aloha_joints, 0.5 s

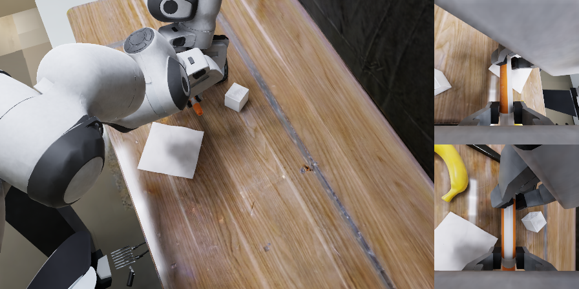R joints 19 31 16 -114 -52 155 32, 532 122 128, 37 0 -93, 93 0 37, 18. L joints 39 37 -44 -112 10 118 123, 537 189 131, -37 -26 -89, -93 1 38, 18. Camera 318 -509 1042, 21 46 -86, 92 -40 0
[0.687, 0.648, -0.773, -1.951, 0.169, 2.055, 2.145, 0.22, 0.334, 0.547, 0.274, -1.993, -0.900, 2.713, 0.556, 0.22]

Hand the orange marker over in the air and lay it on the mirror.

[0.690, 0.648, -0.773, -1.956, 0.173, 2.061, 2.142, 0.00, 0.334, 0.548, 0.273, -1.992, -0.900, 2.713, 0.556, 0.59]
